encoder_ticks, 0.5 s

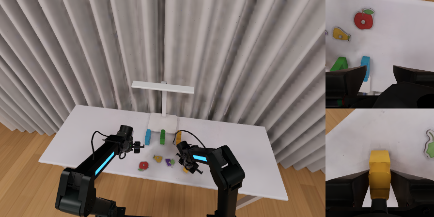R joints 28 113 54 -27 10 66, 290 -122 27, 14 -11 -98, 61 79 0, 29. L joints -8 84 51 -35 -1 -10, 317 211 159, 36 -5 -93, -4 100 -7, 48. Camera -80 12 983, 65 4 -76, 7 -100 1
2364,3332,2660,1741,2164,2797,29,1953,3002,2625,1654,2039,1931,48

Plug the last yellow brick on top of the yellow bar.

2360,3276,2753,1593,2159,2769,0,1953,3002,2625,1654,2039,1931,48
